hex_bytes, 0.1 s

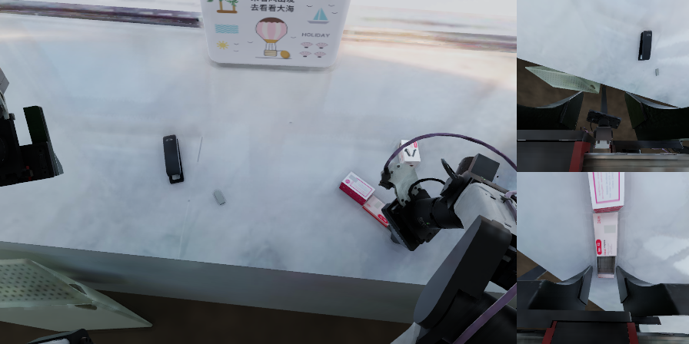R 309 750 259, -30 91 30, 75 3 66, 49. L -361 503 269, -11 83 54, 98 0 20, 86. Camera 770, 0 88 47, 100 0 0

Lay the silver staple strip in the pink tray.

8667B17A18137F582D6F7800800800800800800002
